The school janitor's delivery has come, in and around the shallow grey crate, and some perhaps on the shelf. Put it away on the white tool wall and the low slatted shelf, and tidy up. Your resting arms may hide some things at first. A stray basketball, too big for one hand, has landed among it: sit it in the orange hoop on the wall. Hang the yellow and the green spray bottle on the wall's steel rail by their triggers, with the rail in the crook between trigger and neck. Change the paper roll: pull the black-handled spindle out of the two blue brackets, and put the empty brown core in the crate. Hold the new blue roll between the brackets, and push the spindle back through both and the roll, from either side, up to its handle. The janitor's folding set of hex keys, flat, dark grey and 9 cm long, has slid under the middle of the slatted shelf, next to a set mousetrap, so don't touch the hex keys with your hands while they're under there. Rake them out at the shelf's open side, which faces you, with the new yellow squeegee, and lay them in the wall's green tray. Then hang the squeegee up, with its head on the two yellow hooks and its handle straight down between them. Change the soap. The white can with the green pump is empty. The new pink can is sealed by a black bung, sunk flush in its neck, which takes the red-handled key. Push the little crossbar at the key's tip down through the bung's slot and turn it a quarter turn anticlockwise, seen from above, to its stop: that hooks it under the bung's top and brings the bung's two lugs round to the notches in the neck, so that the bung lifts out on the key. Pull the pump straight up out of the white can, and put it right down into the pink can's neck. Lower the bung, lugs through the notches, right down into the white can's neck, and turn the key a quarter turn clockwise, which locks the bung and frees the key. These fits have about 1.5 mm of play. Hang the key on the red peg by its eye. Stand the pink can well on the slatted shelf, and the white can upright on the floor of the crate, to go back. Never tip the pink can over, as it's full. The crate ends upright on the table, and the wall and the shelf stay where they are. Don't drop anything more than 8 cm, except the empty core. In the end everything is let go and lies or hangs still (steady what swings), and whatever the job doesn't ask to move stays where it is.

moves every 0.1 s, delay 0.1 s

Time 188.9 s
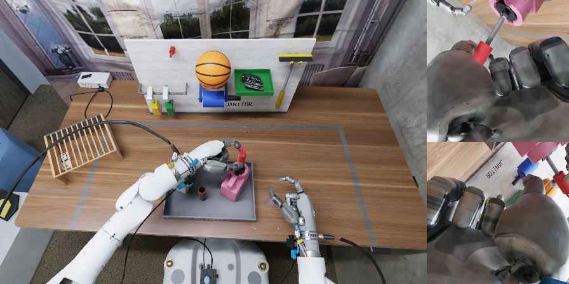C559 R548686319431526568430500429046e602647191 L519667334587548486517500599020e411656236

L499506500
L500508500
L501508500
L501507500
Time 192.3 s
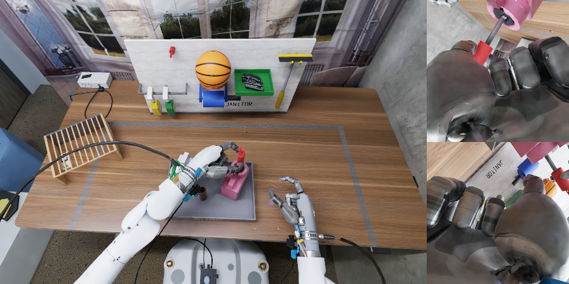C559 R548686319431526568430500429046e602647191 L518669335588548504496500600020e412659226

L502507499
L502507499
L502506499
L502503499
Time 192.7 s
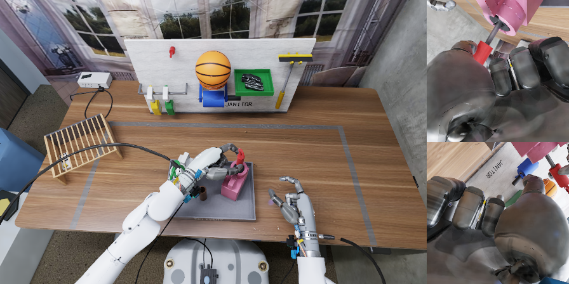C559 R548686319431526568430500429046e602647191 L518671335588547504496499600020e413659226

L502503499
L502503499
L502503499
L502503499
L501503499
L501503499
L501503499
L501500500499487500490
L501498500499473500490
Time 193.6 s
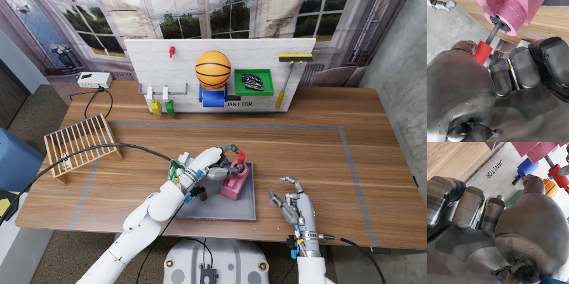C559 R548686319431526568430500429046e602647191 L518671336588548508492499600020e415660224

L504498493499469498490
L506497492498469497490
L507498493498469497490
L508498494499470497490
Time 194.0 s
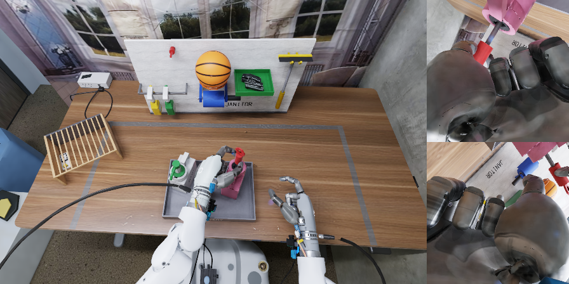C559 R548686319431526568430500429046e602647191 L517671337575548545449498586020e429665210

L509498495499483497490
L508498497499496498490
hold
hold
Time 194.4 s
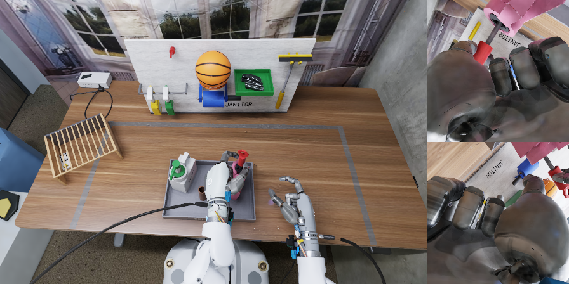C559 R548686319431526568430500429046e602647191 L519671335565547559433500574020e445666204

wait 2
L499500501500500500526
L499500500500500500526
L499500500500500500519
hold
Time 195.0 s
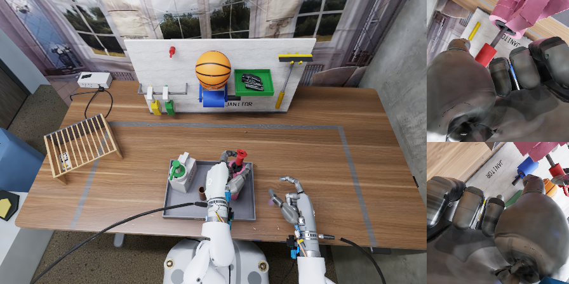C559 R548686319431526568430500429046e602647191 L519671335565548559433500574040e444666204

hold
hold
hold
L500499500496515505500
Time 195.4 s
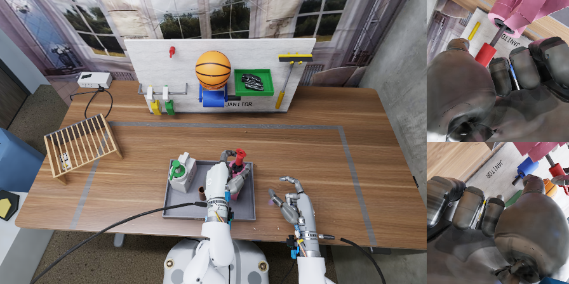C559 R548686319431526568430500429046e602647191 L519671335565547559433500574040e440666207

L500500500493530510500
L491493505496533514500
L491491507498533515500
L493492507500535514500
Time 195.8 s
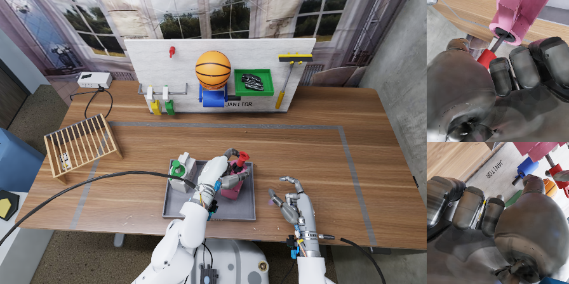C559 R548686319431526568430500429046e602647191 L521673332575563518474503596040e422662220

L491493509502536512500
L489496511503536507500
L490497512503536503500
L491498513503536501500
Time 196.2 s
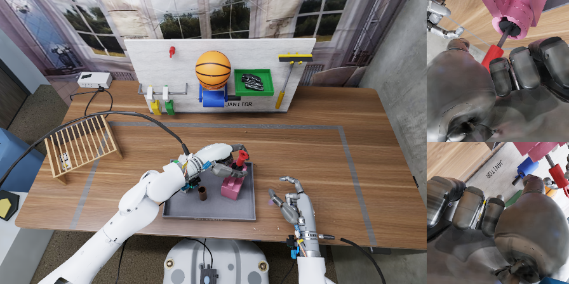C559 R548686319431526568430500429046e602647191 L520672331569569479529501596040e410651244

L494499512502536501500
L498498511501521501500
L501498510501506501500
L502499503e500498502
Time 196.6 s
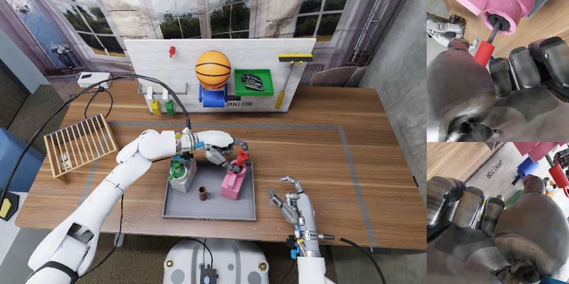C559 R548686319431526568430500429046e602647191 L518671335558571460557500582040e416642263

L502501499
L502501499
hold
hold
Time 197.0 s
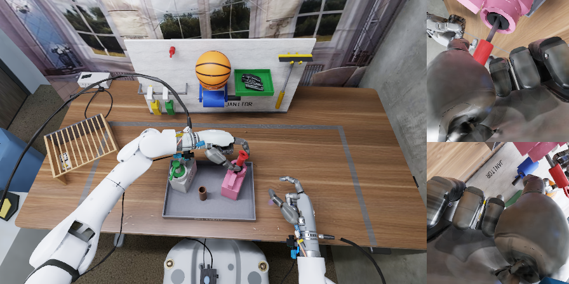C559 R548686319431526568430500429046e602647191 L519671334558571460557500582040e416642264

L500501501
L498502501
hold
hold
L501500500500500500460
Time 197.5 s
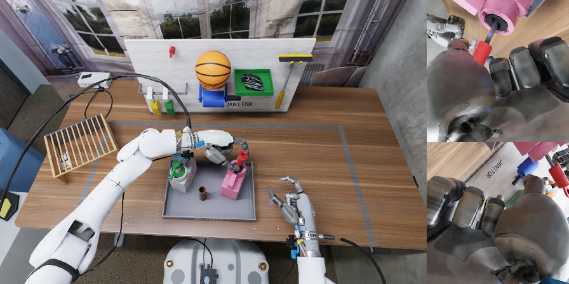C559 R548686319431526568430500429046e602647191 L518672335558571460557500582040e416642264

L501500500500500500460
L500500500500500500483
L500500500500500500483
L500500500500500500483
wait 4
L499499501499488497490
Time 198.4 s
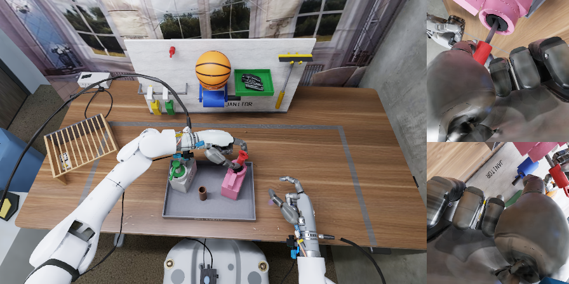C559 R548686319431526568430500429046e602647191 L518672335558571460557500582020e414643260

L498499503497476494490
L494503497496472493490
L495503494497471493490
L497502492498471496490
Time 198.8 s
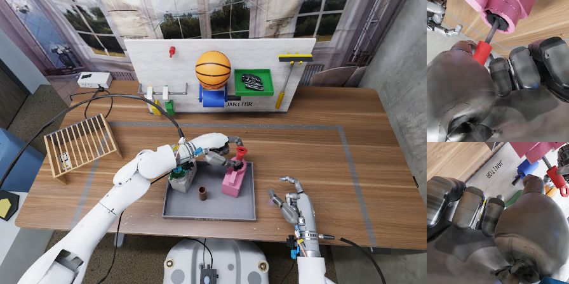C559 R548686319431526568430500429046e602647191 L518671338576564484521499598020e410651245

L499502491498471498490
L501500491499471498490
L504500491499471498490
L506500490499484498490
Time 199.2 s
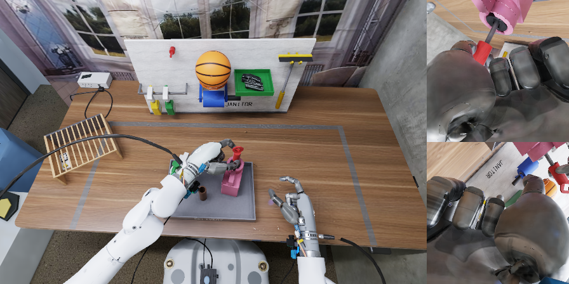C559 R548686319431526568430500429046e602647191 L515672339575563519477498597020e412658228

L508500490498497498490
L501501498
hold
hold
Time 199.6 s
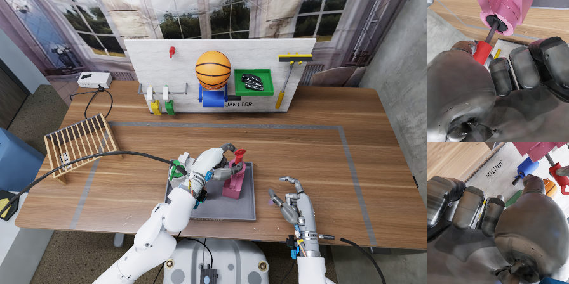C559 R548686319431526568430500429046e602647191 L517672336575562520474500597020e416661223

L500500500500492499490
L499500501499485499490
L504501497498483498490
L505500497498484498490
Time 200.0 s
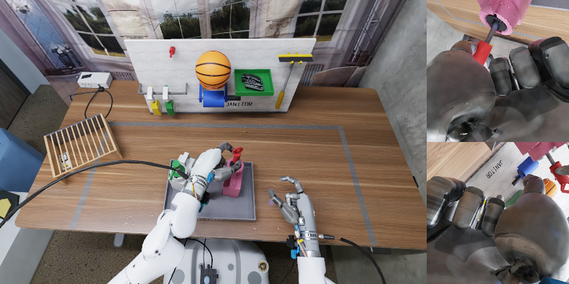C559 R548686319431526568430500429046e602647191 L515672338571562534457500590020e422663220

L506500496499491498490
L506500496
L502501498
hold
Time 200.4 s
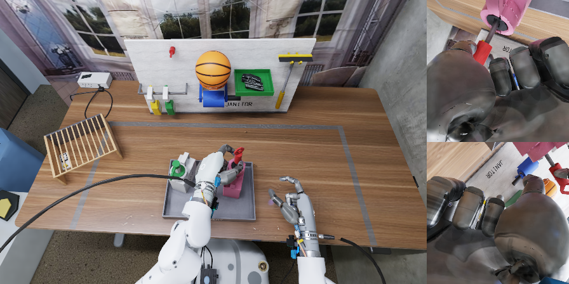C559 R548686319431526568430500429046e602647191 L517671337569561539450502587020e429665218

hold
L500501499499491500490
L500501500499482500490
L507500497499489499490
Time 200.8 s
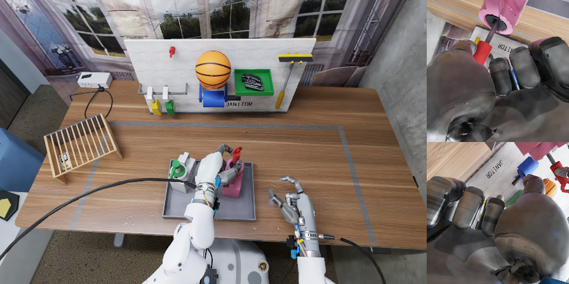C559 R548686319431526568430500429046e602647191 L515671338564562545442501581020e432666217

L508501496
hold
hold
hold
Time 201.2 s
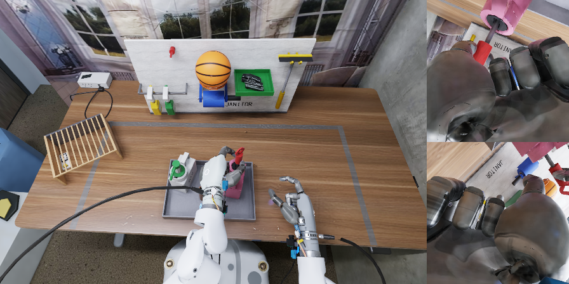C559 R548686319431526568430500429046e602647191 L517671337562562548438502578020e439667216

L499495501
L500490502499500500490
L501483502
L501478502
L502473501
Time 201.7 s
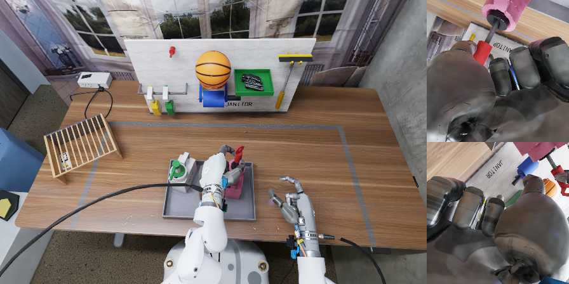C559 R548686319431526568430500429046e602647191 L516668337562563547437503578020e440666218

L502470501
L502478502
L502489502
L501497500
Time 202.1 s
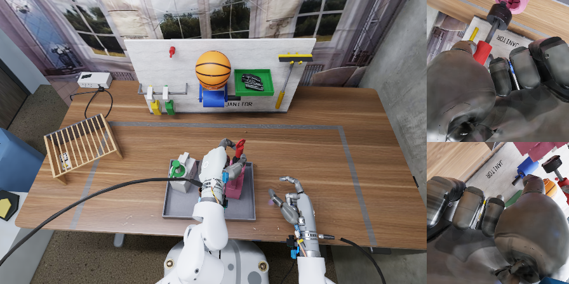C559 R548686319431526568430500429046e602647191 L517661338562562548437503578020e440666222

L501498500
L501498500
L500498500
hold
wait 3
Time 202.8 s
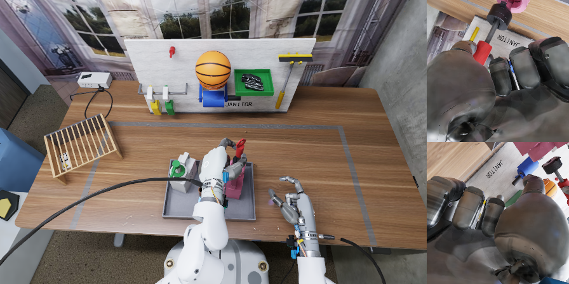C559 R548686319431526568430500429046e603646192 L517660337562562548437503578020e438666223

R480488505500493491500 L477494514
R460475510500486481500 L454488528
R449461515501485483500 L433485535
R447458517500486488500 L429487530
R444462516498486491500 L427493522
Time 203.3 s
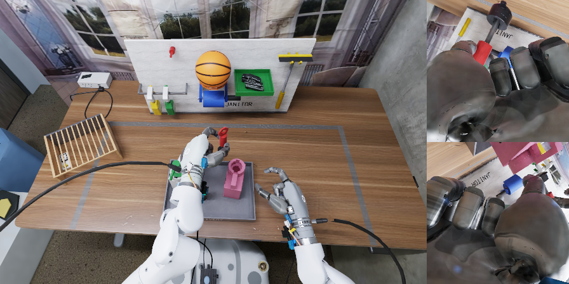C559 R530677324428545553446512417046e607643199 L498656348564562546439504579020e428664225

R444464516498487493500 L425497517
R442469514497487496500 L424502511
R440473513496486497500 L423504507
R443481509496487499500 L422507504
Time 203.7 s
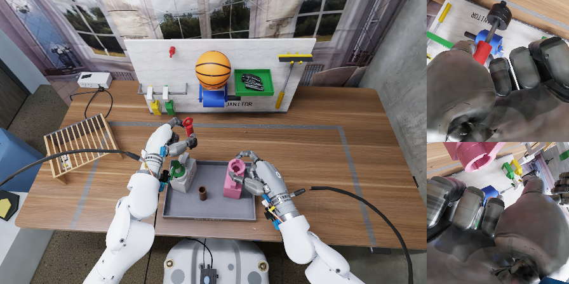C559 R508667330423554535464510407046e605646211 L472655353564561547439503579020e415661219

R446487507497488501500 L422509502
R450500502496488502500 L422508504
R455509500496488502500 L423507507
R457521495496488503500 L450504506
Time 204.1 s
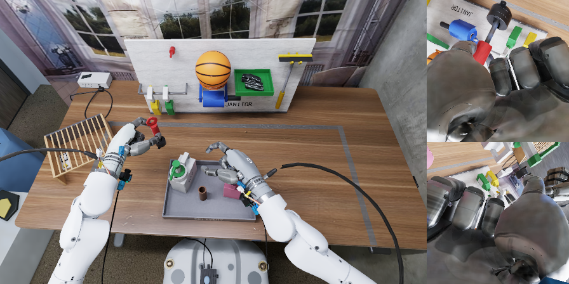C559 R487665332417553519481504402046e598651224 L444657355564561547439503579020e407657212

R457529491495487504500 L478503503
R475523493496492502500 L498502499
R494510500 L499502499
R500500502
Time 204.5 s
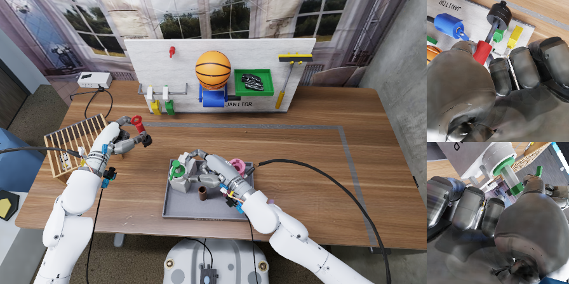C559 R476673329414550507492499400046e592654229 L439657356562562548437503578020e405656211

hold
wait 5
R490506503
R480512507
R477515505
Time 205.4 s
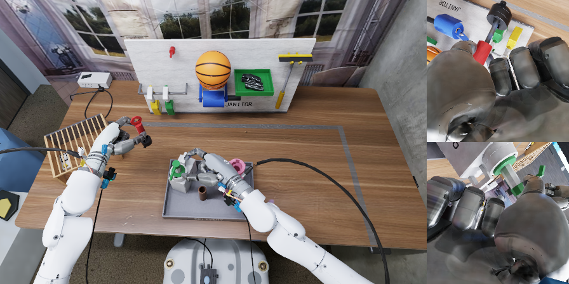C559 R472674331414550507492500400046e590656231 L439657356562562548437503578020e404656211

R480515503
R489509501
R497504500
R501501501501499500460
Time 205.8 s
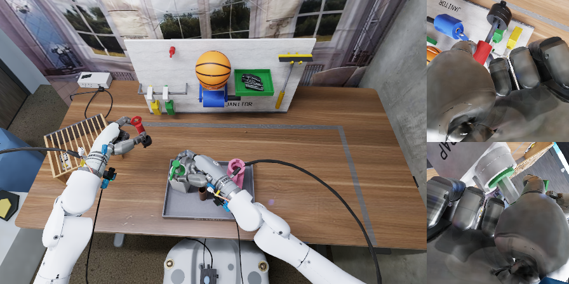C559 R466678332414550506492499400046e584658233 L439657356562562548437503578020e404656211

R501500501501499500460
R501502501500500500482
R501502500499500500489
R501502500500500500489
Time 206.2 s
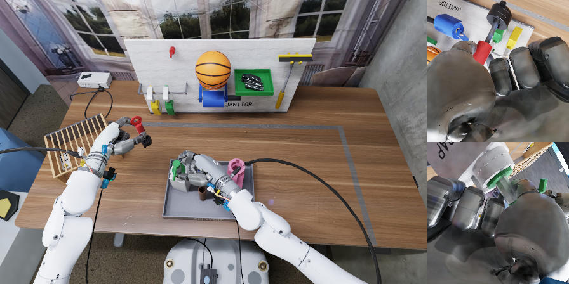C559 R466677332413550506493500400014e585658233 L439657356562562548437503578020e404656211

R501502500500500499489
R501489500
R501476500
R499465500
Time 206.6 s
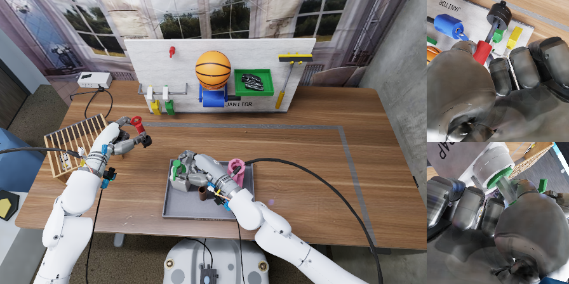C559 R467675332415552506492498400014e585657234 L439657356562562548437503578020e404656211

R497458500
R497458499
R498459499
R498459499
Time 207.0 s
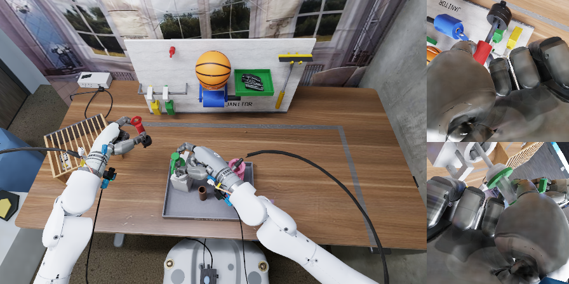C559 R467662332414551506492499400014e587656236 L439657356562562548437503578020e404656211

R498460499
R498460499
R498459499
R497471499
